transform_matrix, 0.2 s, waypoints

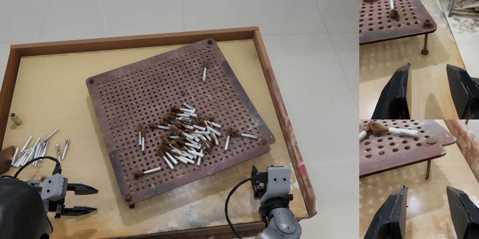R 256 -427 49, 93 4 -36, 5 -100 -1, 40. L 171 -20 61, 8 -93 -35, -100 -9 2, 37. Camera -49 -223 788, 52 1 -86, 1 -100 0
right matrix: 0.359 0.046 0.932 0.256 0.011 -0.999 0.045 -0.427 0.933 -0.006 -0.359 0.049; gripper: 0.040
left matrix: 0.055 -0.996 0.075 0.171 -0.351 -0.090 -0.932 -0.020 0.935 0.025 -0.354 0.061; gripper: 0.037

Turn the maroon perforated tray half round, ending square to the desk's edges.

right matrix: 0.354 0.048 0.934 0.256 0.015 -0.999 0.045 -0.426 0.935 -0.002 -0.354 0.052
left matrix: 0.045 -0.995 0.083 0.171 -0.350 -0.094 -0.932 -0.021 0.936 0.013 -0.352 0.063; gripper: 0.035
